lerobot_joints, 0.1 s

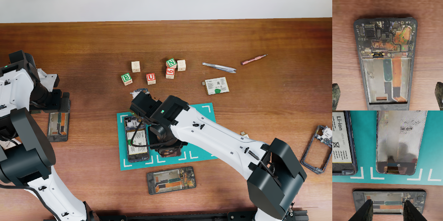R joints 49 109 87 -67 0 44, 230 25 111, -1 0 -100, 10 -100 0, 31. L joints 21 120 90 -60 0 21, 367 394 57, -1 0 -100, 1 -100 0, 91. Camera 37 46 907, 35 -3 -94, -3 -100 1
{"right_j1.pos": 49.4, "right_j2.pos": 109.3, "right_j3.pos": 86.9, "right_j4.pos": -67.4, "right_j5.pos": 0.0, "right_j6.pos": 44.3, "right_grip.pos": 34, "left_j1.pos": 21.1, "left_j2.pos": 119.7, "left_j3.pos": 90.1, "left_j4.pos": -59.8, "left_j5.pos": 0.0, "left_j6.pos": 20.6, "left_grip.pos": 99}

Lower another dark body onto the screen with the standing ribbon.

{"right_j1.pos": 49.9, "right_j2.pos": 109.4, "right_j3.pos": 87.5, "right_j4.pos": -68.4, "right_j5.pos": -0.1, "right_j6.pos": 44.9, "right_grip.pos": 35, "left_j1.pos": 21.1, "left_j2.pos": 119.7, "left_j3.pos": 90.1, "left_j4.pos": -59.8, "left_j5.pos": 0.0, "left_j6.pos": 20.6, "left_grip.pos": 99}
